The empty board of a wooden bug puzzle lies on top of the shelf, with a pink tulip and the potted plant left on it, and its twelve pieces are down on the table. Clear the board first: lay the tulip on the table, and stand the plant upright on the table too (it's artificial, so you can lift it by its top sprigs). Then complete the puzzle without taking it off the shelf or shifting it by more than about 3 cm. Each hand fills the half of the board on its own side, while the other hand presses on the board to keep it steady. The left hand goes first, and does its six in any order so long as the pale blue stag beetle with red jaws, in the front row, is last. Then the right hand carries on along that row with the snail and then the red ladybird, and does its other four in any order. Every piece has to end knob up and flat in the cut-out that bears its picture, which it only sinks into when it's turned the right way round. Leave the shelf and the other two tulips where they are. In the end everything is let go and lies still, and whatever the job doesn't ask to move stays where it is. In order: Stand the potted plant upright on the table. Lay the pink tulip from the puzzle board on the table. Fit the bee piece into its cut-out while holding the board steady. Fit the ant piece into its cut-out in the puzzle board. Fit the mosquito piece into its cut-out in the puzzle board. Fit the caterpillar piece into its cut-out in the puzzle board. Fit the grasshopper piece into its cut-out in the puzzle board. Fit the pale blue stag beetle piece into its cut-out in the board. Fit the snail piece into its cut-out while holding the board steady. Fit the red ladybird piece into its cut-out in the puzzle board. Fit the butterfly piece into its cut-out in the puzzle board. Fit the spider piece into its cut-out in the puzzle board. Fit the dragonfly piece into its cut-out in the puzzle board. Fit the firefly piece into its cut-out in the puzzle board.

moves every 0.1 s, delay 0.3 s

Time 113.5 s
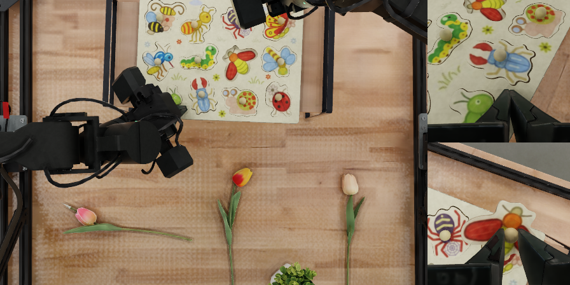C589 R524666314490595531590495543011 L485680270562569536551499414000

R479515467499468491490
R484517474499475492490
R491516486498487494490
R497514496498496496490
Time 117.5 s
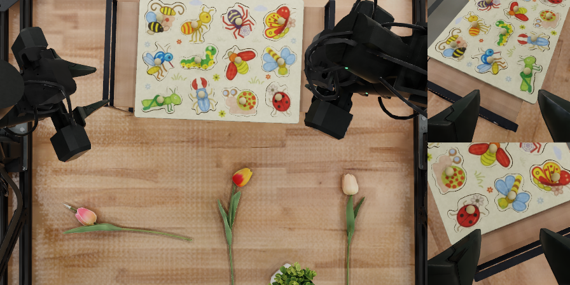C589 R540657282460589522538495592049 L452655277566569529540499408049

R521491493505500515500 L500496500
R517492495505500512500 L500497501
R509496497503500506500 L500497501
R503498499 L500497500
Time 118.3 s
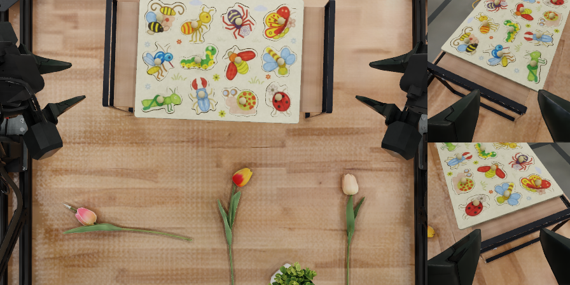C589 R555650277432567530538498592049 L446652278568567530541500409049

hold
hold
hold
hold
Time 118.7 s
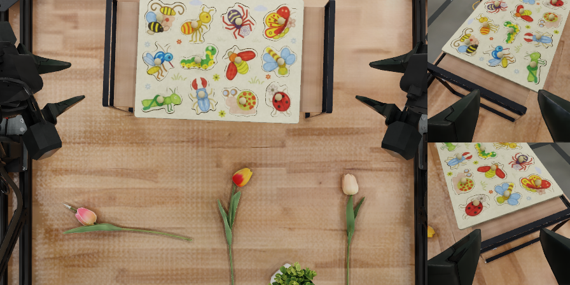C589 R555650277432567530538498592049 L446651278568567530541500409049

hold
hold
hold
hold
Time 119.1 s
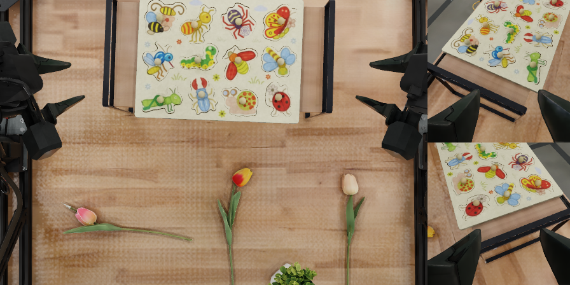C589 R555650277432567530538498592049 L446651278568567530541500409049

hold
hold
hold
hold
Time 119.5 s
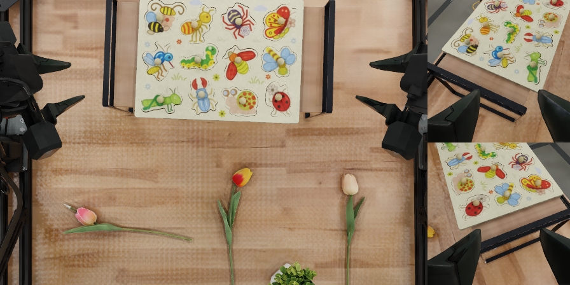C589 R555650277432567530538498592049 L446651278568567530541500409049

done
